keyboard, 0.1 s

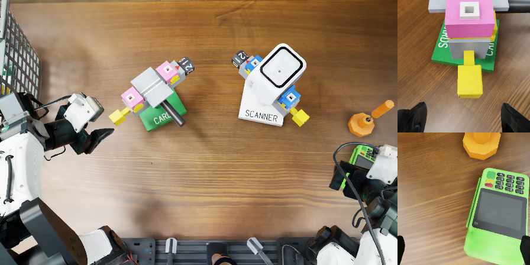R 372 794 151, 11 81 58, 96 7 -28, 102. L -250 775 278, 55 67 49, 64 3 -76, 63. Camera 906, -1 95 30, 100 1 0

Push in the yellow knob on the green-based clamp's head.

R> d3 s4 k1 e2 L> x1
